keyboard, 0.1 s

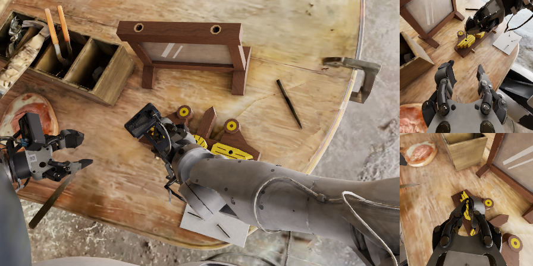R -272 763 298, -59 46 67, 75 1 66, 4. L -427 718 242, 80 49 35, 41 0 -91, 49. Camera 851, -21 92 33, 97 23 0

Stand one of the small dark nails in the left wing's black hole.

R> f1 x4
